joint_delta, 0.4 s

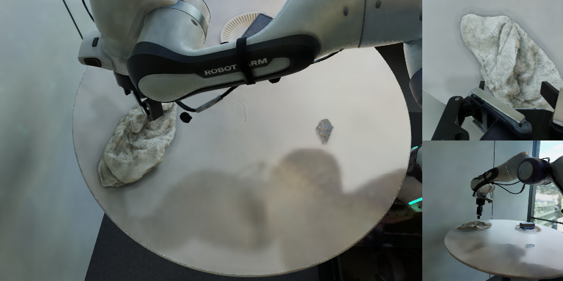R joints 5 35 -10 -72 5 113 -51, 755 -33 91, 10 -1 -99, -71 70 -8, 88. Camera 557 347 697, 4 -45 -89, -100 -8 0

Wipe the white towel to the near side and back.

R507417499444487473506499
